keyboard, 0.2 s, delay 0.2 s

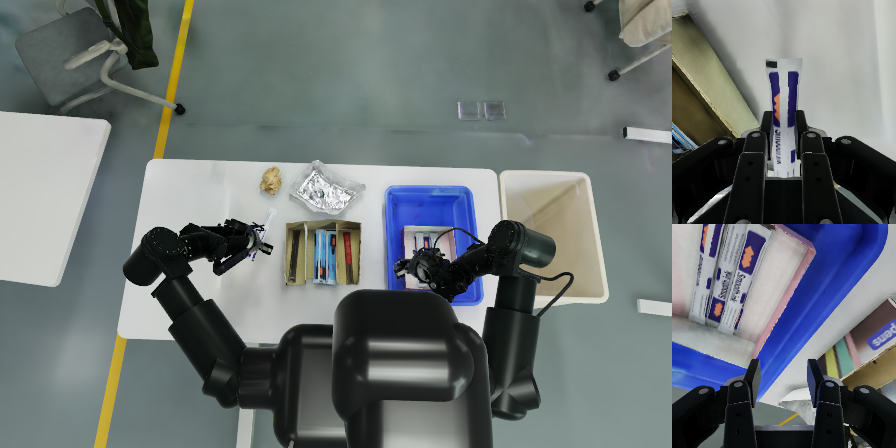R 210 1200 273, -15 91 39, -90 4 -44, 44. L -227 1211 315, 4 98 18, -92 -3 38, 20. Camera 1351, 0 95 30, 100 0 0

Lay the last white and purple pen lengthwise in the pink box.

R> a24 r13 s2 q14 L> d45 r5 s10 i1 e15 j1 x20
